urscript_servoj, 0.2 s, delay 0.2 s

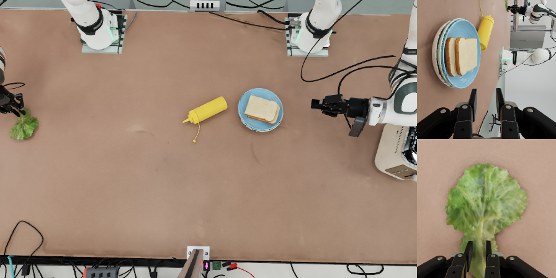R joints -51 19 14 -139 31 164 -92, 414 -817 24, 23 10 -97, 42 -91 0, 22. L joints 12 23 8 -124 -54 86 64, 427 439 176, -26 -91 -31, -8 -30 95, 28. Camera 868 33 1051, -32 0 -95, -1 100 0
servoj([-0.8883, 0.3385, 0.2458, -2.4332, 0.5403, 2.8578, -1.6077]) # right
rq_move(192) # right
servoj([0.2116, 0.4078, 0.1329, -2.1579, -0.9375, 1.5030, 1.1229]) # left
rq_move(174) # left

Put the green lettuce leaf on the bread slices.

servoj([-0.8753, 0.3052, 0.2299, -2.4253, 0.5241, 2.8133, -1.5740]) # right
rq_move(255) # right
servoj([0.2713, 0.3935, 0.1677, -2.0979, -0.8787, 1.3945, 1.1072]) # left
rq_move(173) # left
